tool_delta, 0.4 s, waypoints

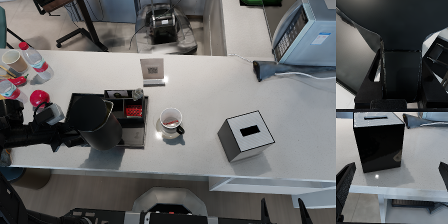R 343 691 34, 1 4 100, 100 -2 -1, 101. L -297 634 243, 60 70 38, 54 -1 -84, 29. Camera 855, 0 90 44, 100 0 0

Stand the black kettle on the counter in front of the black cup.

L554627598481498518471
